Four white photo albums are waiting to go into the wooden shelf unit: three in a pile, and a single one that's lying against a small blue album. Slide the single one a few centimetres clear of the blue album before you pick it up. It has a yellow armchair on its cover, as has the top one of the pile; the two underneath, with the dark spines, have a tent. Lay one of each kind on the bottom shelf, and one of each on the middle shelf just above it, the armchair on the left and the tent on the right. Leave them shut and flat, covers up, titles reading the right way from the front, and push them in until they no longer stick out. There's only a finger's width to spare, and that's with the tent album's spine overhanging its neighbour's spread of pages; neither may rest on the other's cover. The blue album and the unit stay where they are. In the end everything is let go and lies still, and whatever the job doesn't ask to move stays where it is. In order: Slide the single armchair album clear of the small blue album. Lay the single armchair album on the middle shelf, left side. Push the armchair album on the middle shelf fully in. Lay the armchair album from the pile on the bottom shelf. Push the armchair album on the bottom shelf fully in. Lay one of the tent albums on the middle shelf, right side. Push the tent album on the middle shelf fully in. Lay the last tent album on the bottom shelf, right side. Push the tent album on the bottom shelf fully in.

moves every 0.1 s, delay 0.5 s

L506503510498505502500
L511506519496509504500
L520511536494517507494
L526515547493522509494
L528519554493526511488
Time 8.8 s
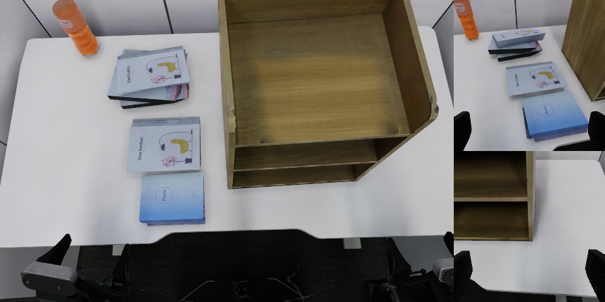C571 R586672266490550586599502511099 L444667263514546588599499485100

L528521556494528511491
L529524555494529511487
L529524554493529510490
L527523554493528508487
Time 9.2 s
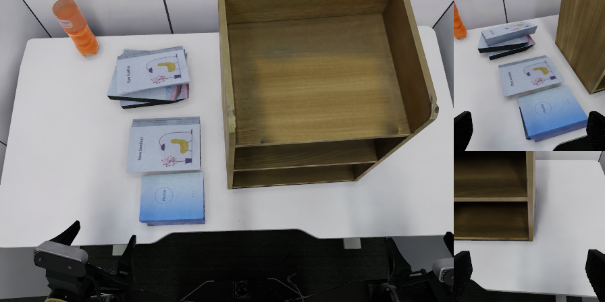C571 R586672266490550586599502511099 L448670270521553582596504473096

L527525554493528507491
L527528553494529506487
L527531552493530505491
L525533552493530504492
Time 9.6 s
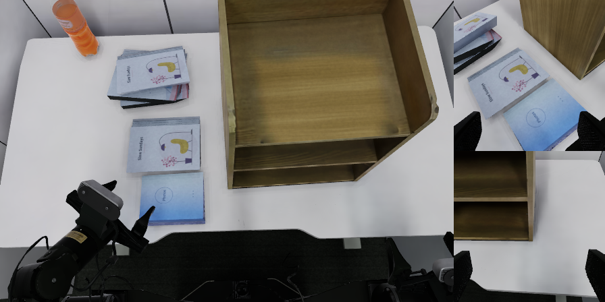C571 R586672266490550586599502511099 L456678288538566565581510443080

L523532552493529503495
L528540545492527501500
L533548537491526500500
L533550521490522498500
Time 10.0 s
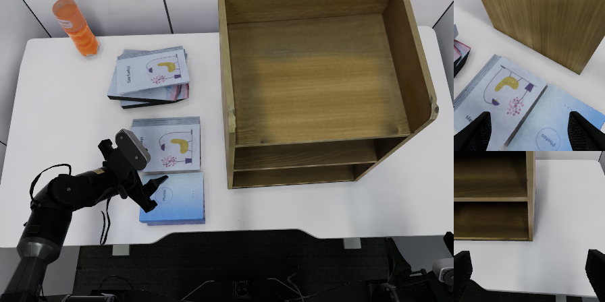C571 R586672266490550586599502511099 L463689307549576544559509420063

L530547509490518497500
L522536500491513497500
L517527497493509496500
L511514497495506497500
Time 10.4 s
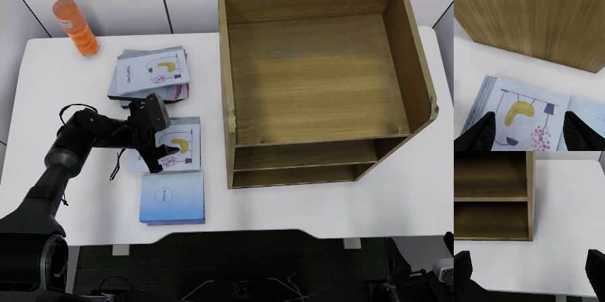C571 R586672266490550586599502511099 L470701326556580521532503405057

L508505497498504497500
L507500497499502498500
L506499497
L506499497
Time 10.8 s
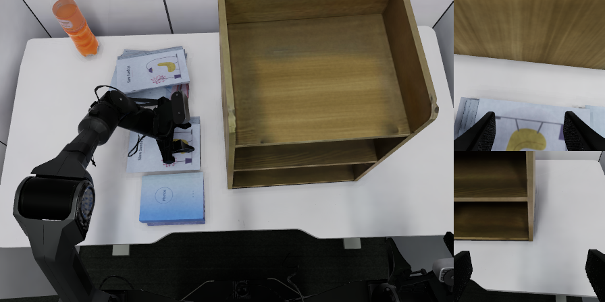C571 R586672266490550586599502511099 L477717330559580502515492401057

L505499497
L504499497
L503499498
L502500498
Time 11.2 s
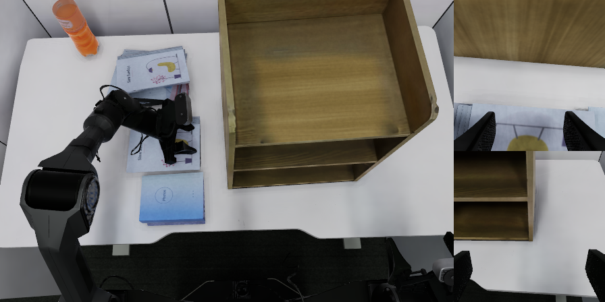C571 R586672266490550586599502511099 L478720330560580499512490401057

hold
hold
hold
hold
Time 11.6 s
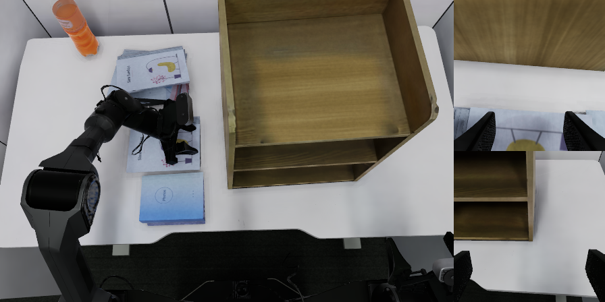C571 R586672266490550586599502511099 L480719330561579499511490401057

L505504500
L510508500499501500500
L515515501
L517518502
L517520504
L516520504
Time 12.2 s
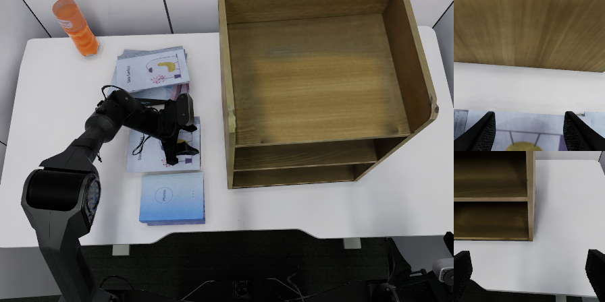C571 R586672266490550586599502511099 L480719329561579498511489401057

L512519504
L508517504
L496511506502497500500
L486507507501496500500
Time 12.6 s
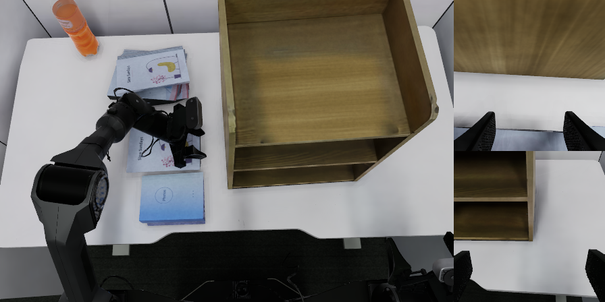C571 R586672266490550586599502511099 L485724328562578495508487401057

L476504510501494500500
L469504513500491501500
L460504515500488502500
L455505515499487502500
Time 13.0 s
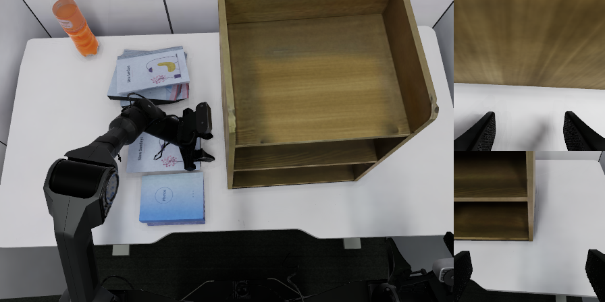C571 R586672266490550586599502511099 L489730328562578495509487401057

L451506515499485502500
L449506514500485503500
L447508512499485503500
L446509511499484503500
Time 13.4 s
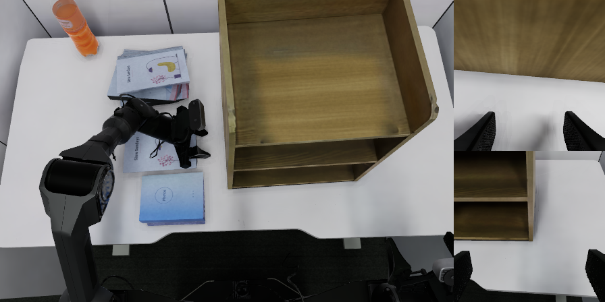C571 R586672266490550586599502511099 L485730331564577499513488402057

L445509509499484503500
L445510506499484503500
L445511504498484504500
L444512503498484504500
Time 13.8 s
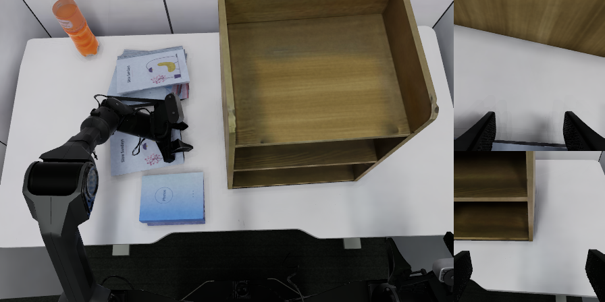C571 R586672266490550586599502511099 L472729336564577508526488404057

L443512501498483504500
L443512499498483504500
L447513497498485504500
L452513497498487505500
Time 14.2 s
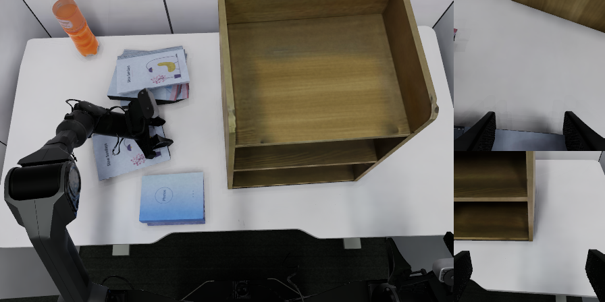C571 R586672266490550586599502511099 L459728339563576517539488409056

L461513496498490505500
L468512496499492505500
L475505493499495505500
L477498491499497505500
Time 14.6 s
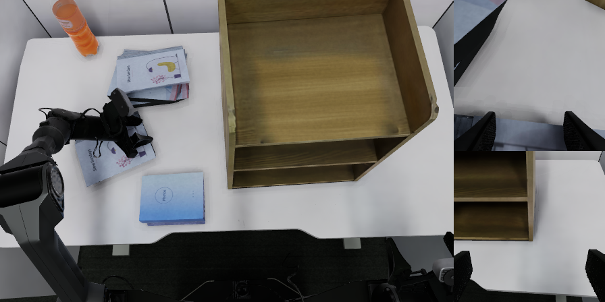C571 R586672266490550586599502511099 L445728340561575526553487416056

L475486489499498504500
L474475487499499504500
L479472488
L484475490
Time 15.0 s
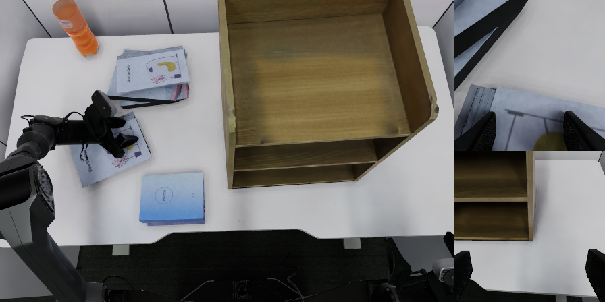C571 R586672266490550586599502511099 L436728339557576531561486422056

L489485494
L493492498
L495496499
L495496500
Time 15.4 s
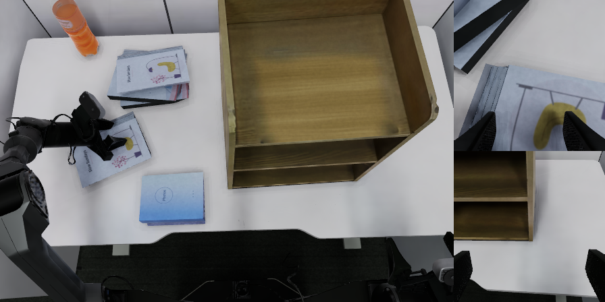C571 R586672266490550586599502511099 L429724337554578532562489423056

L495496500
L495496500
L496497500
L497498500
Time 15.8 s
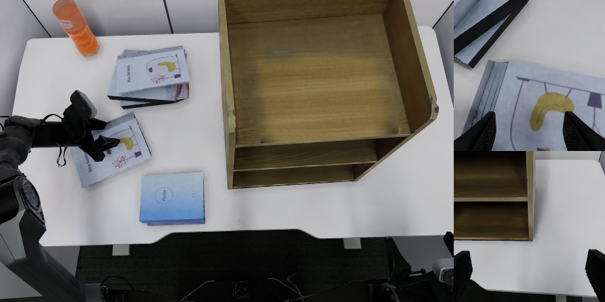C571 R586672266490550586599502511099 L427720335554578531562488422056

hold
hold
hold
hold
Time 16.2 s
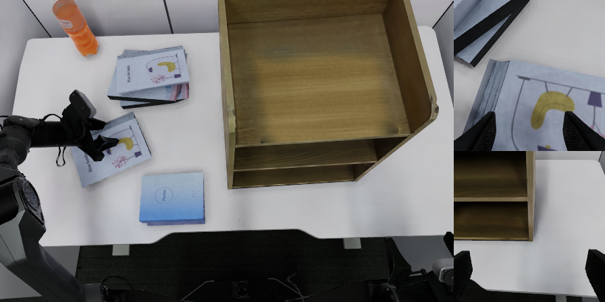C571 R586672266490550586599502511099 L426719335553579531562488423056

hold
L508500501498502503500
L516500502497504507500
L529500503496507514500
L539501504495509519500
L542501506495510522500
L542501506495510522500
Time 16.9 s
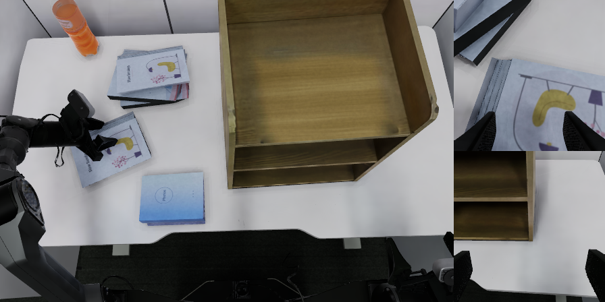C571 R586672266490550586599502511099 L425719335553579532563489423056

L537509507496508520500
L533517508497507517500
L523528507498504511500
L515536507499502505500
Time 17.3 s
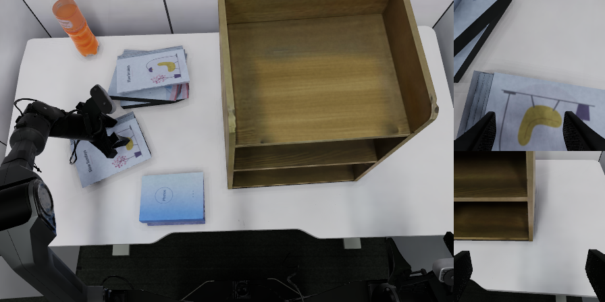C571 R586672266490550586599502511099 L435719335543588522557492418056

L507536506
L503534505
L494523501501499501500
L486515497501498500500
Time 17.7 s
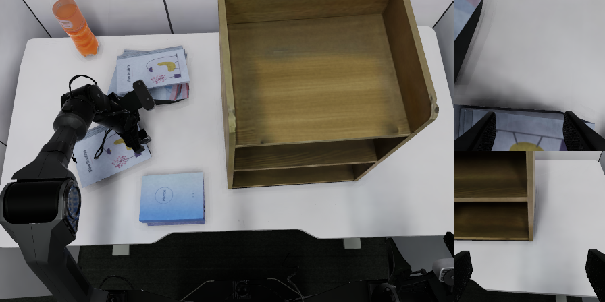C571 R586672266490550586599502511099 L448721337525596512548498412056

L478509497501496500500
L470507498501494500500
L466506498500492501500
L465506497500491501500
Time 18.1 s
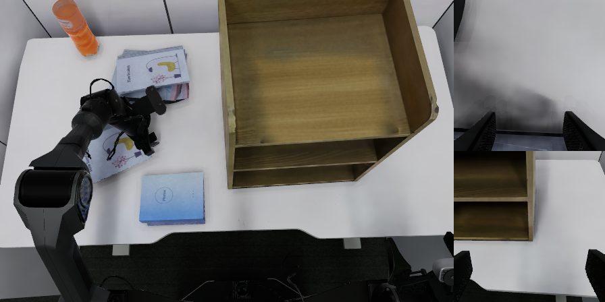C571 R586672266490550586599502511099 L449731338522597510548498412056

L469506496500492500500
L473506496500493500500
L480506496499495500500
L486506496499497500500
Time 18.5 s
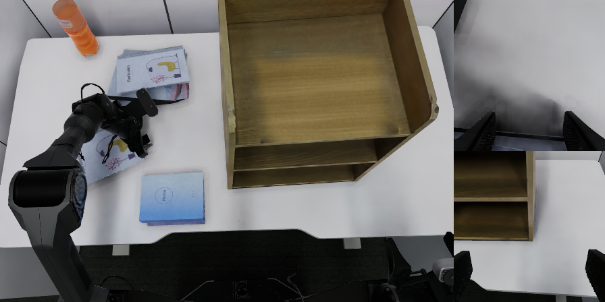C571 R586672266490550586599502511099 L443732338522597512553499415056

L491498496
L494490495
L496477495
L497467495
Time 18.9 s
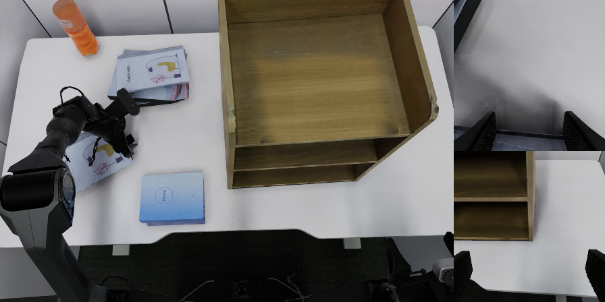C571 R586672266490550586599502511099 L433732337521597515560499420056

L498469497
L498474498
L498486499
L499495499
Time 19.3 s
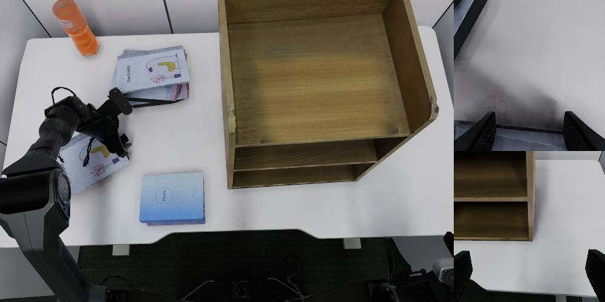C571 R586672266490550586599502511099 L430730337521597515562499422056

hold
hold
hold
L500493491501499505500
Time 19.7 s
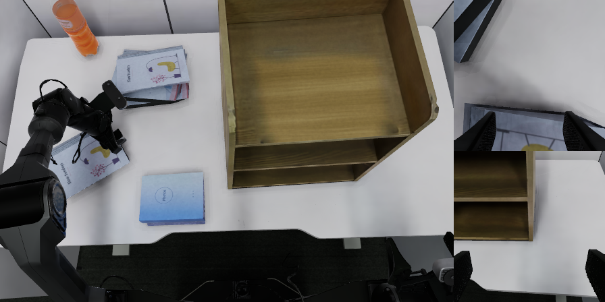C571 R586672266490550586599502511099 L430720336521597515562499421056

L500484481501498508500
L502479473503497516500
L505479472505496522500
L506485479507495526500
L505492487509494527500
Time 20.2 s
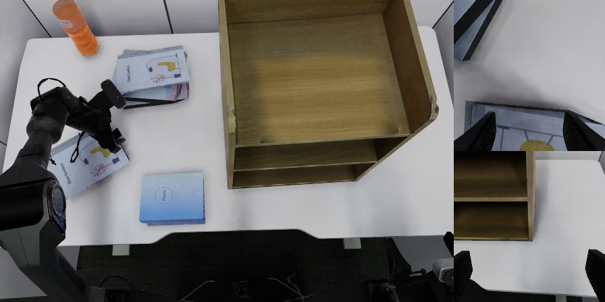C571 R586672266490550586599502511099 L429719335520597514562499422056

L507501488508496526500
L510506486506498524500
L510513483503499524500
L508518481501499524500
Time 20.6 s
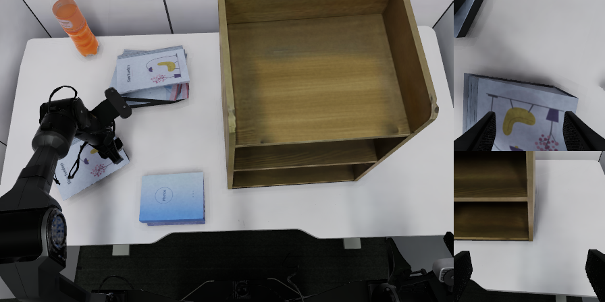C571 R586672266490550586599502511099 L430711326501599516564512424056

L501521484501499523500
L495523489502499521500
L492521496503499516500
L491519500502500512500
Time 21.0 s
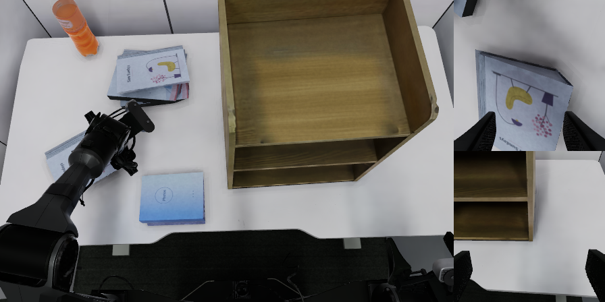C571 R586672266490550586599502511099 L433711322471593522559536428056

L494513500501500508500
L497509498499501504500
L499506496498501502500
L500505496
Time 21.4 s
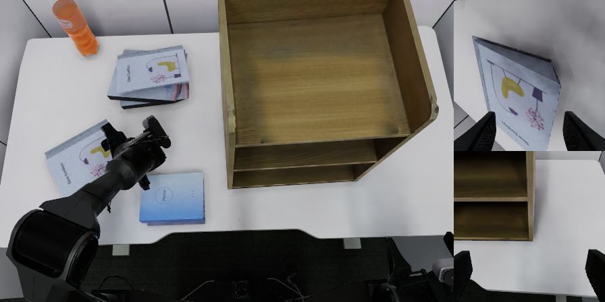C571 R586672266490550586599502511099 L433716318449583523549550429056

L500505496498501502500
L500505496
L500504496
L500503498
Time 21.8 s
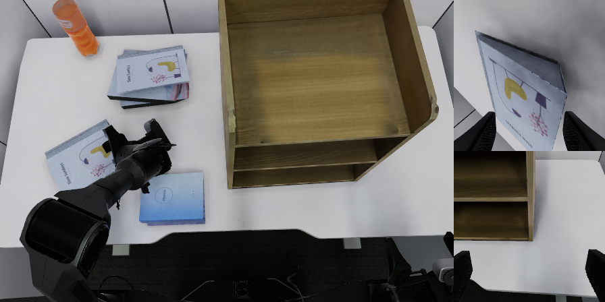C571 R586672266490550586599502511099 L431719319443578525546556431056

hold
hold
hold
hold
L497505501
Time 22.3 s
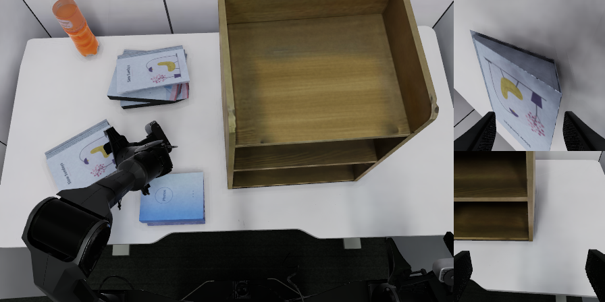C571 R586672266490550586599502511099 L431720318442578524545555430056

L493510502500501499500
L489517505
L487521508
L487519509
L489515509
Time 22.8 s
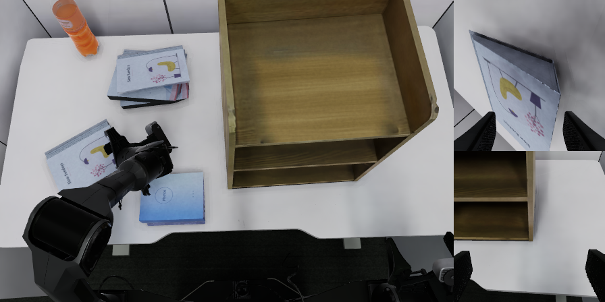C571 R586672266490550586599502511099 L431720318442578524545555430056

L492511508501500497495
L493509507501500497495
L496506506
L497505505
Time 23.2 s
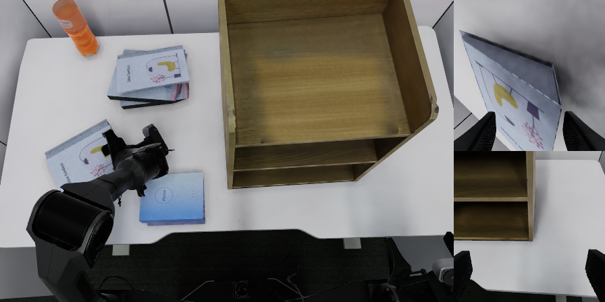C571 R586672266490550586599502511099 L428725318441577524544555429056

L499504503500500499477
L501504502500500499477
L501502502501500499487
L502505500498502498490
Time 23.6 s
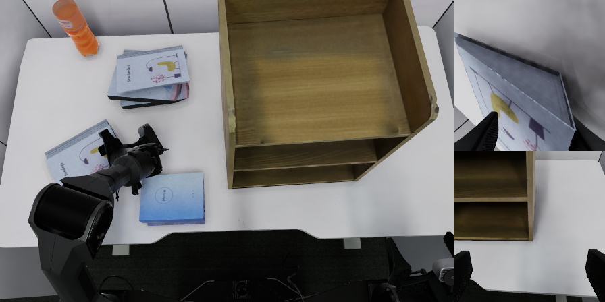C571 R586672266490550586599502511099 L425729320442578524544555429052

L501501499502502499488
L501498498506502499488
L501493497512502500490
L502487497517502500490
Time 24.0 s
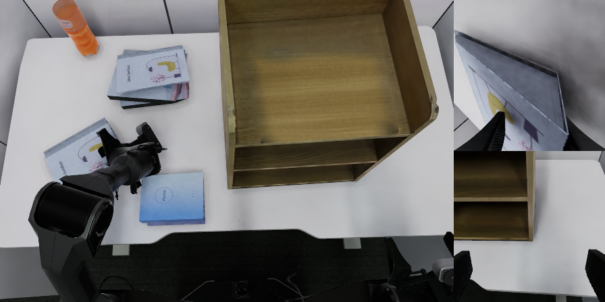C571 R586672266490550586599502511099 L424729321442577525545556431040

L503483498521501500484
L502480499523500500486
L502480501520500500486
L500481503517500500487
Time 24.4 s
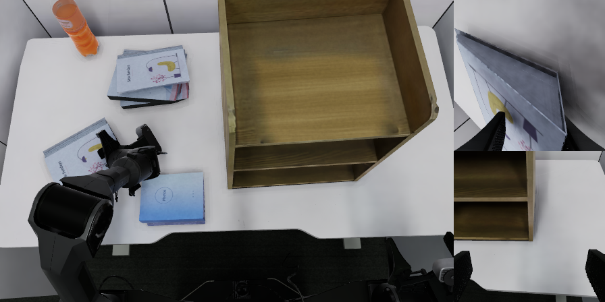C571 R586672266490550586599502511099 L423729320441576528544559432039

L500484504511500501469
L499487505507499501469
L499485504506499502469
L499482503506499503490
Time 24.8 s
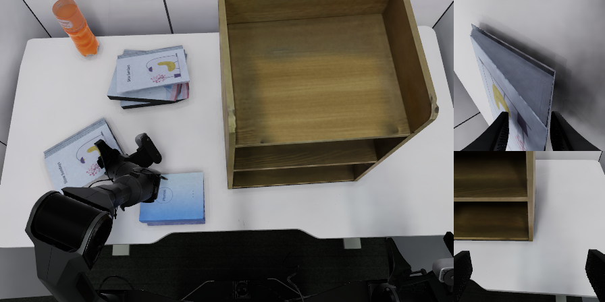C571 R586672266490550586599502511099 L424726318440568543541572444033

L500475502507499505490
L501470500508499507490
L501465498509499508490
L500461496509499510490
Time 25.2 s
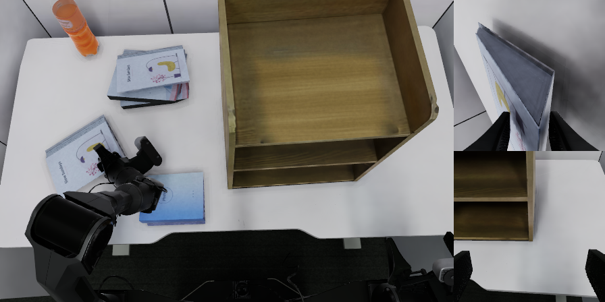C571 R586672266490550586599502511099 L425724317441564549541576450032

L503467480504506505490
L507475463497513501490
L512486460494516499490
L517495465494516499490
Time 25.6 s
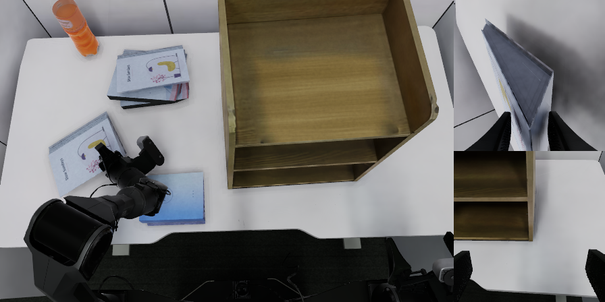C571 R586672266490550586599502511099 L427719318439559553538580454030

L517497477497512499490
L514496484499510500490
L507494493500505500490
L502494498
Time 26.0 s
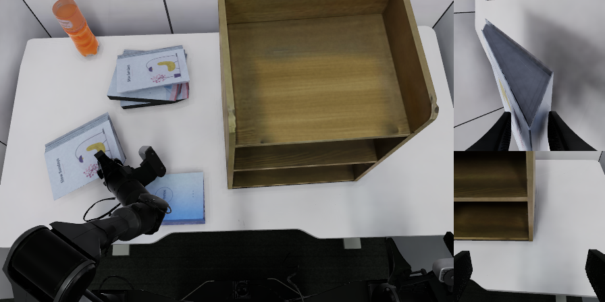C571 R586672266490550586599502511099 L429711310443557559532582452030

L500494501
L499494501
L499494502
L499494502
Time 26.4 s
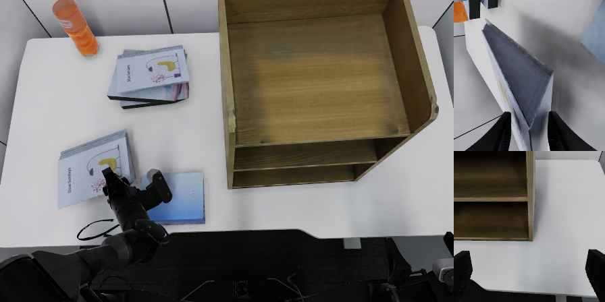C571 R586672266490550586599502511099 L435711301453561564526579444030

L499495502
L499495502
L499496502
L499497502
